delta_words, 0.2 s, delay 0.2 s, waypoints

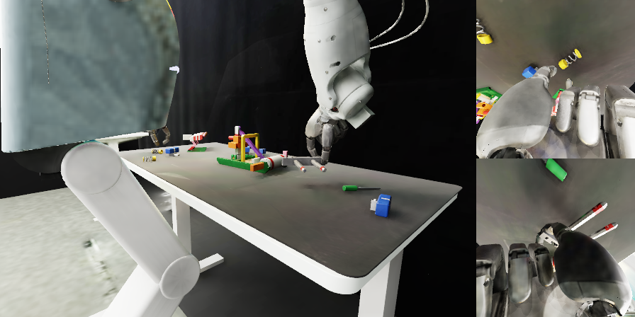R 235 141 677, 18 98 6, -1 7 -100, 12, tips -33 -86 198, -30 -102 197, -18 -75 101, 2 -78 93, 20 -85 82. L -362 149 1142, 1 100 -1, 29 0 96, 34, tips -48 79 196, -47 123 198, -21 77 100, 0 79 94, 18 86 83. Camera 200, 0 19 98, 100 0 0

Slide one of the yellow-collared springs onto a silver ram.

R left 5 up 34 away 88 tipaway 4 cw 8 close 12t500500500i500500500r500500500 L right 0 tipleft 1 close 1i500500500
